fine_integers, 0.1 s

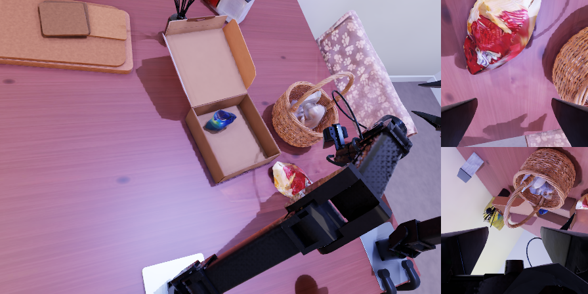R 340 -311 273, 47 73 -49, -83 17 -54, 67. L 232 -101 114, 17 -26 -95, 99 4 16, 87. Camera 14 501 743, 37 -40 -84, -19 -91 36
34008,-31134,27337,-15437,14138,1994,6726,23231,-10117,11432,19890,20156,-998,8715

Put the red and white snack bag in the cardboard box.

34015,-31137,27341,-15434,14140,1995,6608,21606,-9783,10054,22412,19025,-851,8734
